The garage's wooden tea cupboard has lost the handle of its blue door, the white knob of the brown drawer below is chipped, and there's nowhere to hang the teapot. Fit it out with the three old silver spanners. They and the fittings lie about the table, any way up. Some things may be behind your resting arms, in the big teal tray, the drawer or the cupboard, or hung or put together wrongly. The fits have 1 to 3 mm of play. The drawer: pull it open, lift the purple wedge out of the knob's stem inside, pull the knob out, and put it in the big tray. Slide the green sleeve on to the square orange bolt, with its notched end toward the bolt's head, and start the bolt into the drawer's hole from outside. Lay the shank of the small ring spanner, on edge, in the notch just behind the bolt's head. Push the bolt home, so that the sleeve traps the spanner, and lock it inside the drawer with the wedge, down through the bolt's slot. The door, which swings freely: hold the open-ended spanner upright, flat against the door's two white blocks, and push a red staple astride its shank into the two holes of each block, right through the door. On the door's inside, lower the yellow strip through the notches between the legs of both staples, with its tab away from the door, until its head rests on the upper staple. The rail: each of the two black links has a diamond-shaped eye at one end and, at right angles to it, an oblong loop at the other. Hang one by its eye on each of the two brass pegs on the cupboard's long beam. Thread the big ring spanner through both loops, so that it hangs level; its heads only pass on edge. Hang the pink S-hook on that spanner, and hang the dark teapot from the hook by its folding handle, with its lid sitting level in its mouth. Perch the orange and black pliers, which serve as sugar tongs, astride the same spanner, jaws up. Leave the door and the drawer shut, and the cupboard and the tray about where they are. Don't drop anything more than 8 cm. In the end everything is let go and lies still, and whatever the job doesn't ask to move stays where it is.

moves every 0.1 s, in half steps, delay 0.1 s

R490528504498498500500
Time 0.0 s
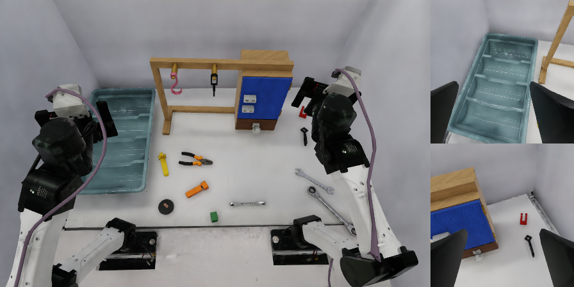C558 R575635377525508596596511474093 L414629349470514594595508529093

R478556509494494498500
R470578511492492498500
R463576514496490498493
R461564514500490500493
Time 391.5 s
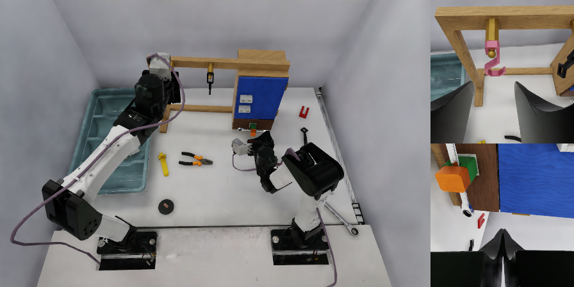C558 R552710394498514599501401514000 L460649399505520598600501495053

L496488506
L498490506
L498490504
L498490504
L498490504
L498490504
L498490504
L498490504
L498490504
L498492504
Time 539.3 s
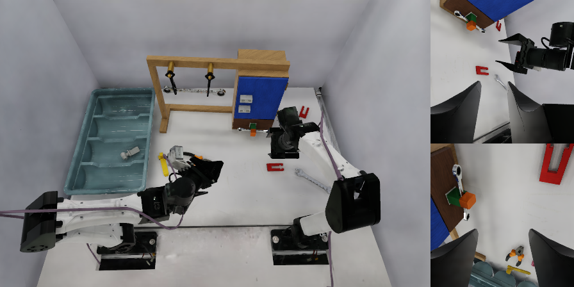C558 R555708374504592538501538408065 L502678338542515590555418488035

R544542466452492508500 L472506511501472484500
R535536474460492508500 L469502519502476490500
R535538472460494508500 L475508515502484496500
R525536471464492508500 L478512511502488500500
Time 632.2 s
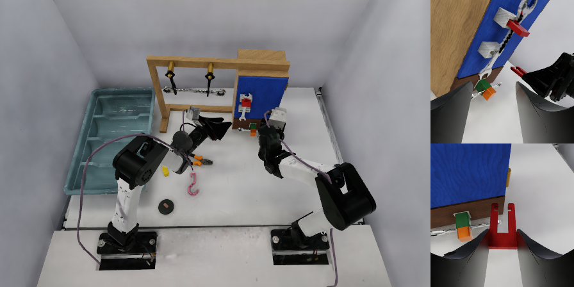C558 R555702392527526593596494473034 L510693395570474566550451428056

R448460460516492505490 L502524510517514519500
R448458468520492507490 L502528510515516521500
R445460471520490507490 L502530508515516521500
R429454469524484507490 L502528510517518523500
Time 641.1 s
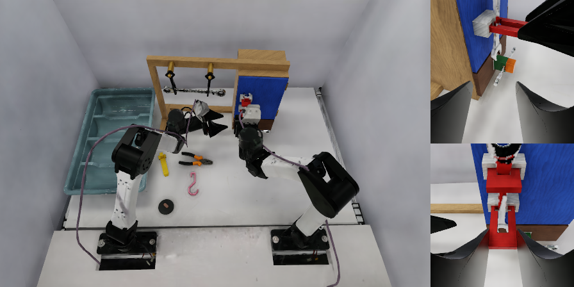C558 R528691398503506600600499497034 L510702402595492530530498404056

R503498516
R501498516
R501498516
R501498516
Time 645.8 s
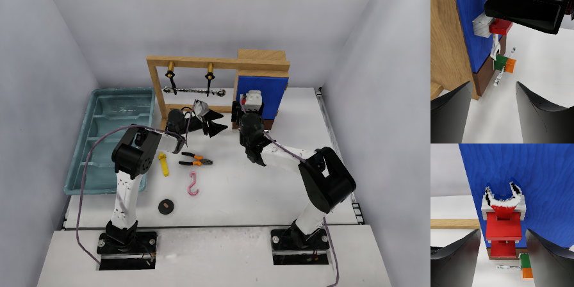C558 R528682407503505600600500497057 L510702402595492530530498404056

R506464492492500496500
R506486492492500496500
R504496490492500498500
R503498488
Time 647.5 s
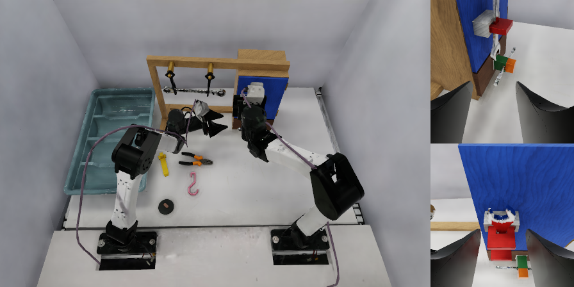C558 R529676406503507600600499497057 L510702402595492530530498404056

R498506500
R498504500
R500506500
R500506500
R500504500
R498504500
R498504500
R498504500
R500504500
R498506500500500500482
R498506500500500500482
R496506498500500500460
R498506500500500500460
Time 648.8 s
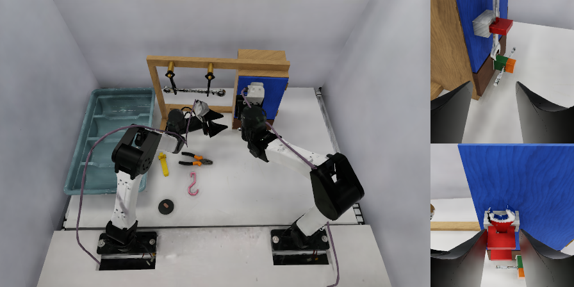C558 R529676406503507600600499497037 L510702402595492530530498404056

R498506500500500500467
R500506500500500500467
R500506500500500500467
R500506500
R500506500
R500506500
R500506500
R500506500
R500506500
R500506500
R500506500
R500506500
R500506500
R500506500
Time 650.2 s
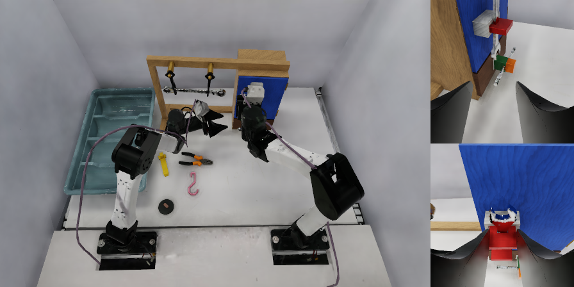C558 R529676406503507600600499497033 L510702402595492530530498404056

R500506500
R500506500
R500506500
R500506500
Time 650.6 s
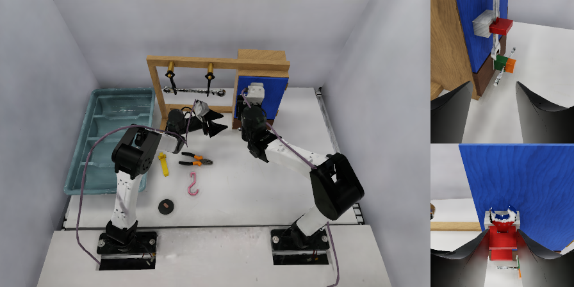C558 R529676406503507600600499497033 L510702402595492530530498404056

R500506500
R500506500
R500506500
R500506500
R500506500
R500506500
R500506500
R500506500
R500504500
R500506500
R500504500
R500504500
R500504500
R500506500
R500504502
R500504506
R500502508
R498502510
R497502512
R495500514
R495500512
R500500500500500500490
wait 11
R500502502
R500502504
R498502506
R496502510
R500502510
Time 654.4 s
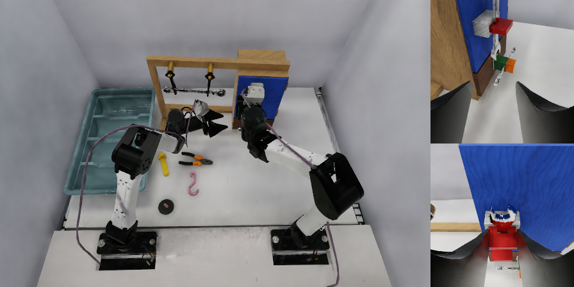C558 R529676406503506600600499497033 L510702402595492530530498404056

R504502510
R502500510
R501498512
R501502512
R501506512
R501504512
R501500514
R501502512
R501502512
R501502512
R501502512
R501502512
R501502512
R501502512
R501502512
R501502514
R501502516
R501502518
R499502520
R501502522
R501502524
R501504522
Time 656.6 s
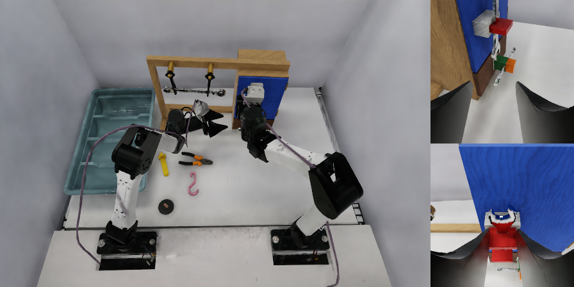C558 R529676406503506600600500497033 L510702402595492530530498404056

R501504520
R501502520
R501502520
R501502520
R501504520
R501504520
R501504520
R501504520
R501502520
R501502520
R501504520
R500502510 L484502495490490506500
R500500500 L465506490479480513500
L449510484469470519500
L439504485467462522500
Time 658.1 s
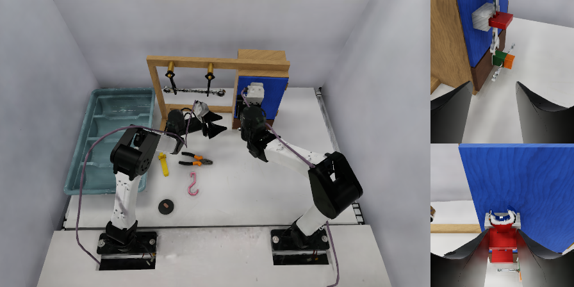C558 R529676407503506600600500497033 L508704400595496532532494406056

R500500502500500500527 L436508491467458524500
R500500502500500500527 L432524491463456526500
R500500502500500500526 L429540489457456530500
L427546485455456530500
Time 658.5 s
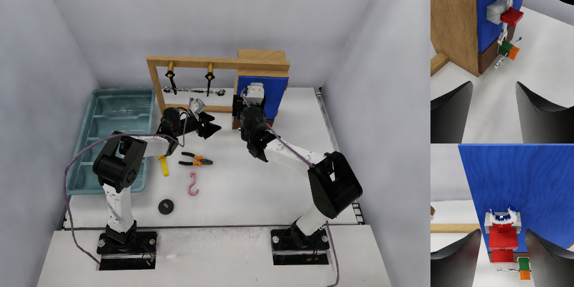C558 R529676407503506600600500497058 L501700398588509547548485414056

R501496480 L425546481455456530500
R498496462 L425546477455458530500
R498502450496500500507 L425548473455458530495
R498490446494500504507 L425548471453458530495
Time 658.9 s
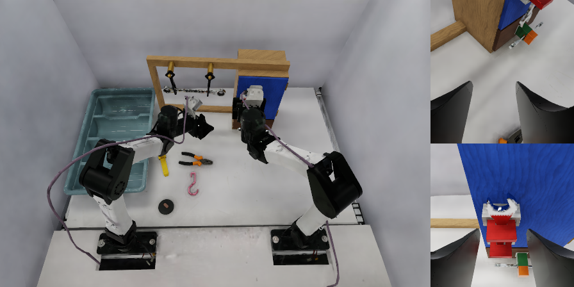C558 R529680405503509600600498497060 L492702397575528560566479428056

R498498462482502507511 L427544469453456528495
R505526480468504505506 L427536469455456526500
R508552494454504502510 L431524473457456526500
R502556502450504502506 L433514475459458524500
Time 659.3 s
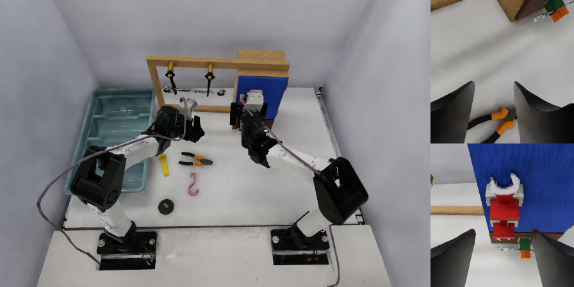C558 R528683400502518598600500498072 L482708393558550565581476446051

R500540504464502502500 L433510475461458524500
R502530498474502501500 L431512471461458524500
R502514492486500499500 L430514467459458526500
R500494498 L428512465459456526500
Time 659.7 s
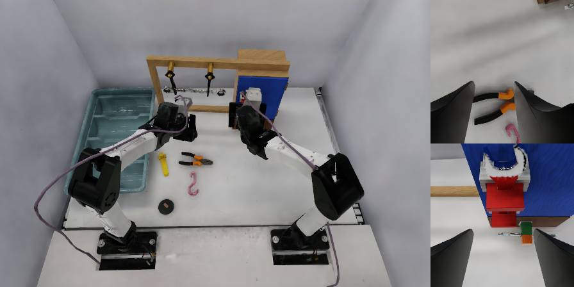C558 R528690400503534594600500497077 L474709391540567563591478465051

R498484502 L428510465459456526494
R498480504 L426518463459456526494
R498478506 L422528462455456528495
R498478506 L420536462453454530500
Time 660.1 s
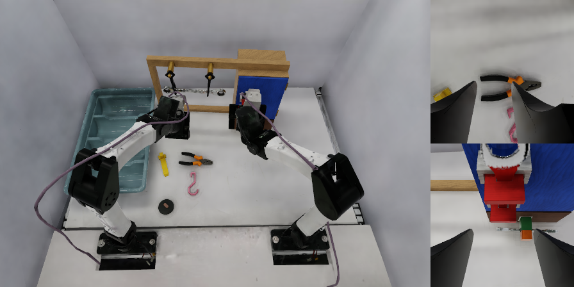C558 R528692399503537593600500497077 L467707388523578558597483485045

R498476506 L418538460451454530500
R498476506 L420534456453454530500
R498476506 L418530454453456530500
R498476506 L418526452453456530500
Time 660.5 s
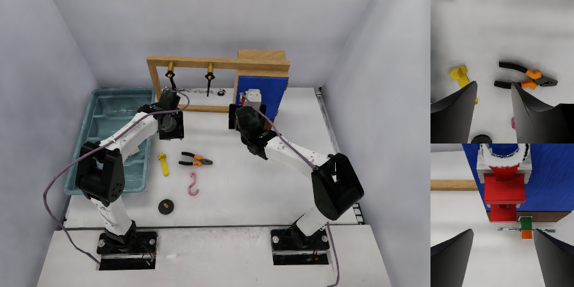C558 R528692399503537593600500497077 L458710385504589545600493506045

R498476506 L424528453455458530495
R498478506 L430530455459464528495
R500486504 L442528457467470524500
R502494500 L454528464475480519500
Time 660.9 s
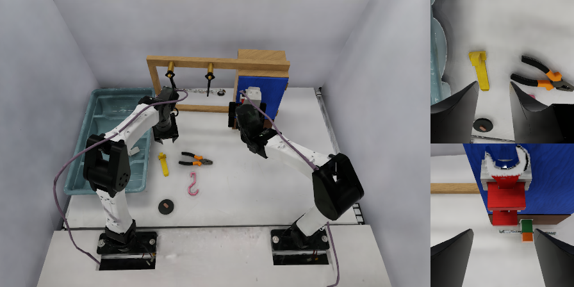C558 R527689400502536593600501497077 L450713382488595529597505523040

L465526474483486515500
L473526483489490513500
R502496500 L477528485488492511500
R502496500 L477532487490492510500
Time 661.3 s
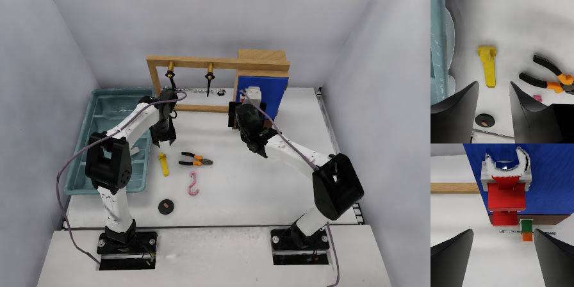C558 R527689400503536593600501497077 L447715380484596523596510527040

R502496500 L477536487490494510500
R502496500 L477534487490494510500
R502496502 L479532485490494510500
R502496500 L479528483490494510500
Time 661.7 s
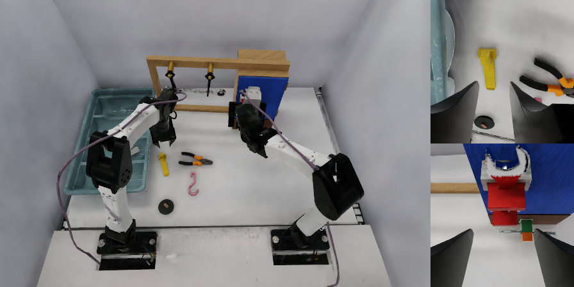C558 R528689400503536593600500497077 L447716381483596523595510528040

R502496500 L479526483490496510500
R502496502 L479524481490496510500
R502496500 L479524481490496510500
R502496500 L479524481488496511500
R502496500 L479522481488496509500
R502496500 L481522481490496508500
R502496500 L481522481490496508500
R502496500 L481522481490496508500
R502496500 L481522481490496508500
R502496500 L481520481490496508500
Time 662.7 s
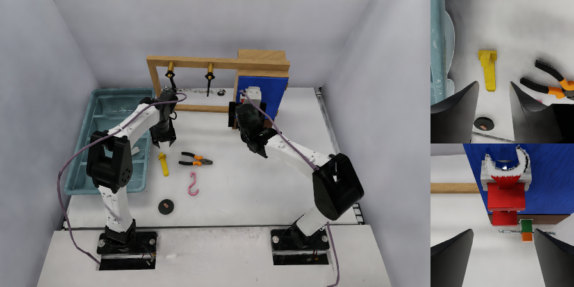C558 R528689400503536593600500497077 L447717381483596523595510529040

R502496500 L481520481488496509500
R502496500 L481520481488496509500
R502496500 L481520481490496508500
L481520481490496508500
L481520481490496508500
L483520481488496509500
L483520481488496509500
L483518483490496508500
L483516483490496508500
L483514483490496508500
L483514483490496508500
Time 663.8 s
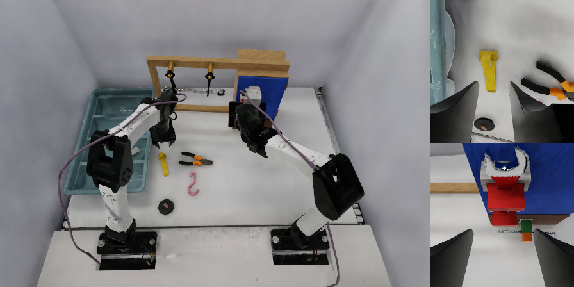C558 R528689400503536593600501497077 L446718381482596522595511529040

L485514483490498508500
L485514483490498508500
L485514483490498508500
L485514483490498508500
L483528485491496512492
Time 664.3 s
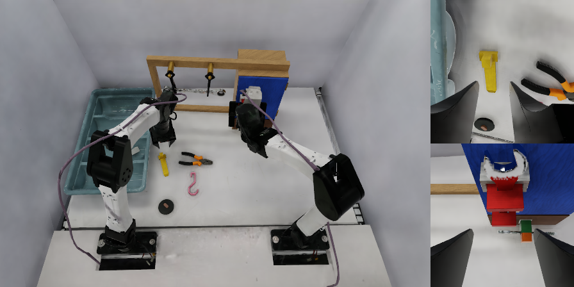C558 R528689400503536593600501497077 L446718381482596522595511529040

L481538487489496515492
L484542491491496514494
L488536493493496512500
L492528496496498510500
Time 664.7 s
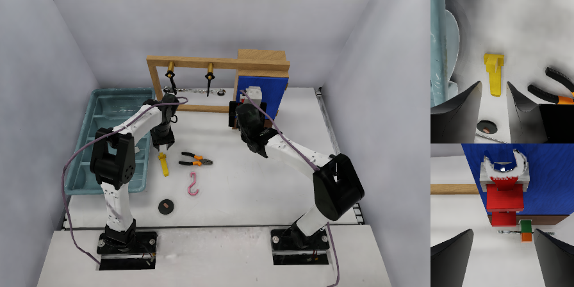C558 R528689400503536593600501497077 L444722380476596517594518530033

L494522500500498508500
L496522502
L498524502
L500524502
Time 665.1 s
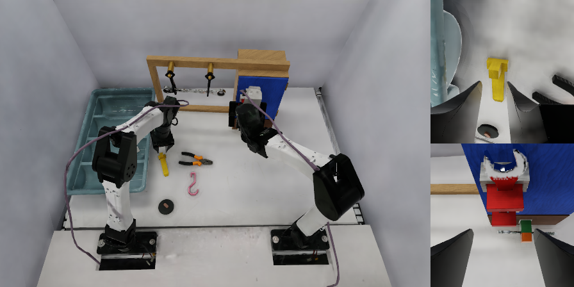C558 R528689400503536593600501497077 L443725379473595516593521530033

L500518502
L500512502
L500508502
L500506500
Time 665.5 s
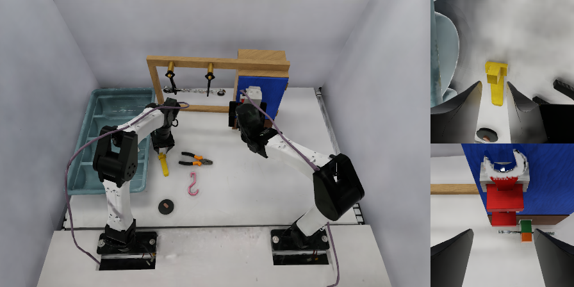C558 R528689400503536593600501497077 L443727380473595516593522530033

L500506498
L500506498
L500506498
L500504498
L500504498
L500504498
L500504498
L500504498
L500504498
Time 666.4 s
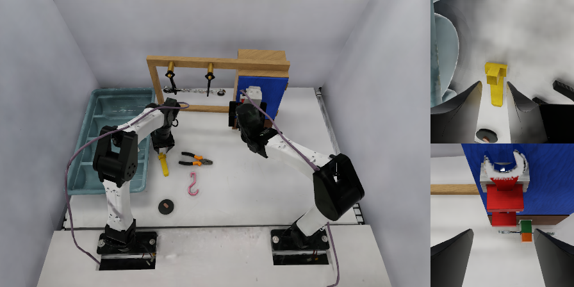C558 R528689400503536593600501497077 L443728380473595516593522531033

L502504498
hold
L500510502
L500516502
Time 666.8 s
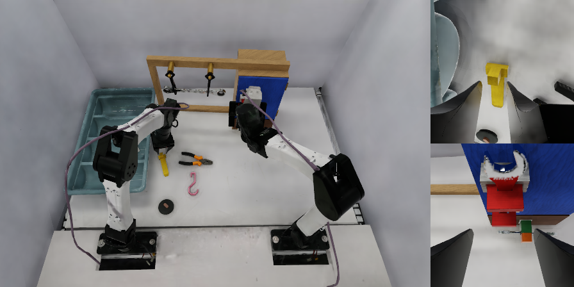C558 R528689400503536593600501497077 L442728380472595516593522531033

L498520502
L500518502
L500518504
L500516504
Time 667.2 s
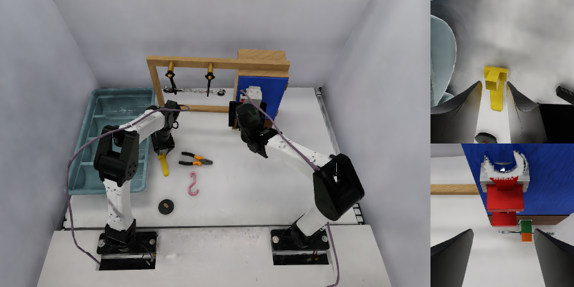C558 R528689400503536593600501497077 L442731379472595516592522531033

L498518504
L498514502
L498508504
L498504504
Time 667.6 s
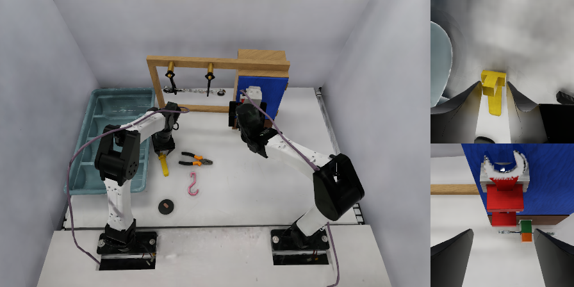C558 R528689400503536593600501497077 L442733380472595516592522531033

L498502504
hold
hold
hold
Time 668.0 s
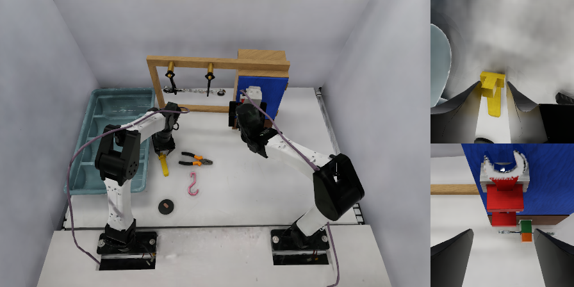C558 R528689400503536593600501497077 L442733380472595516593522531033

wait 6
L500494500
L500490500
L500490500500502500467
L500490500500502500467
L500492500500500500478
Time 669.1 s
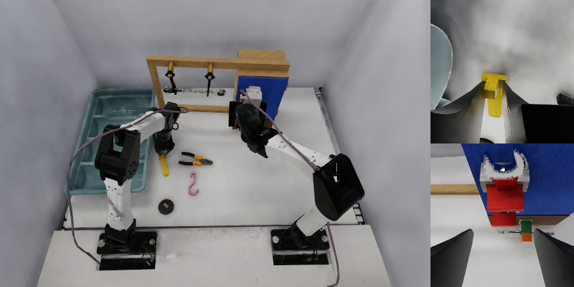C558 R528689400503536593600501497077 L442733380472595516592522531018

L502494500500500500487
L502494500500500500487
L500494500500500500487
L502476500
L504458500
L508428500
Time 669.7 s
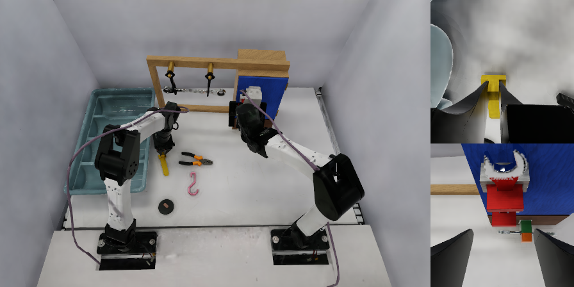C558 R528689400503536593600501497077 L442733380472595516592523531014

L512402501
L520390501506504496490
L526390493510510494490
L532394489517520485490
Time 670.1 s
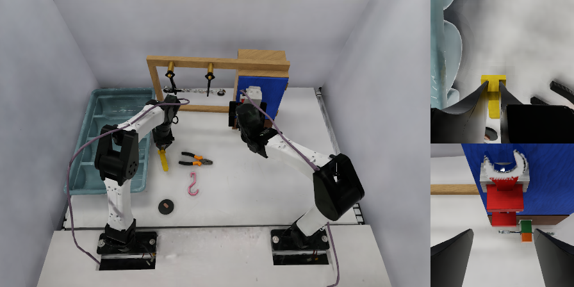C558 R528689400503536593600501497077 L442724382472595516592522531014

L546392490527528479490
L556396495535536472490
L562410495535540468490
L566422499534544466490
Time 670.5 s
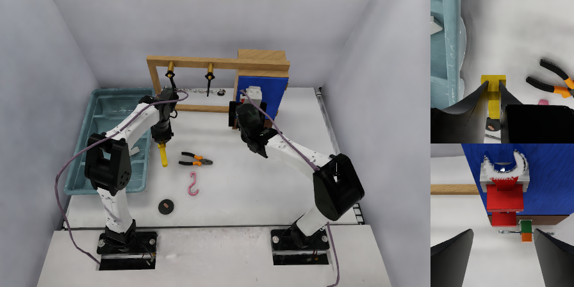C558 R528689400503536593600501497077 L446711381480594529596513524014

L568426505536546466490
L570424509538546464490
L574418509540548464490
L577414512542548462490
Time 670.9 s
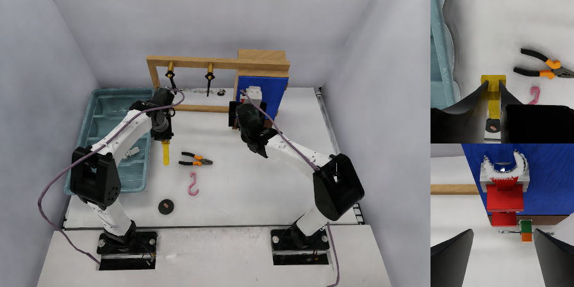C558 R528689400503536593600501497077 L451703380497590543600499508014

L579412510544548462490
L580412508544550462490
L580408508544550462490
L580404508546550462490
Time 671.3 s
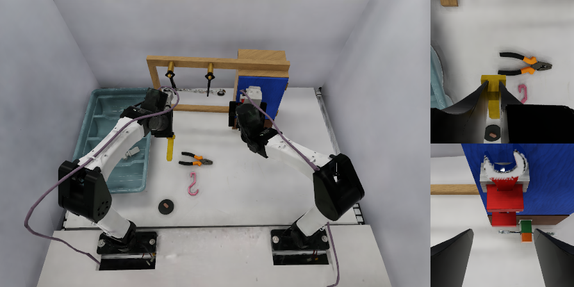C558 R528689400503536593600501497077 L457695381517581556599487489014

L580402508548550462490
L578402506548550462490
L578398504548552462490
L578394504550552460490
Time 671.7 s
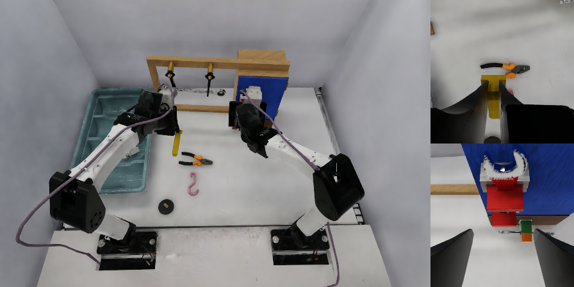C558 R528689400503536593600501497077 L465688381538569562592477469014

L576390502550552460490
L572388501550550460490
L572384499552552462490
L570382495554552461490
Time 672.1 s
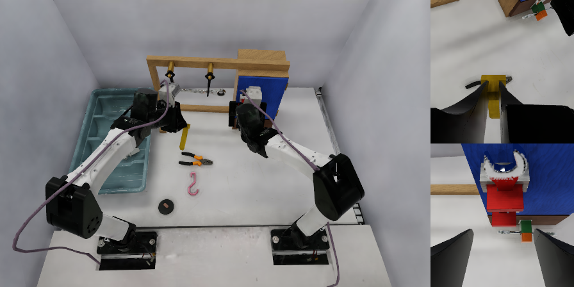C558 R528689400503536593600501497077 L473680383558552563581471450014

L568380491554552461490
L567378487554552461490
L565376485556552461490
L565378483556554461490
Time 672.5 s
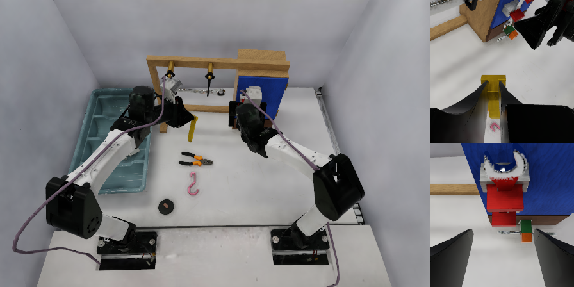C558 R528689400503536593600501497077 L480670384575532558566470432014

L563386481552554462490
L561394481550554464490
L559400477548552464490
L555396473548552464490
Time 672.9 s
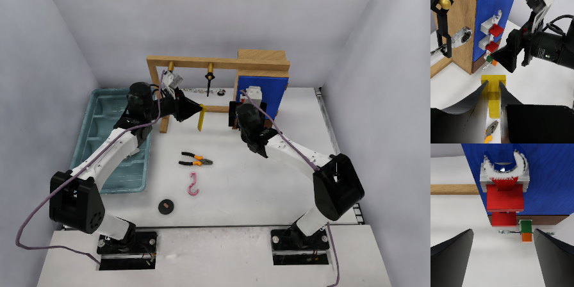C558 R528689400503536593600501497077 L488659385588509547548477415014

L553392470550552464490
L552388466550552466490
L550382464552552466490
L538392460545540474490
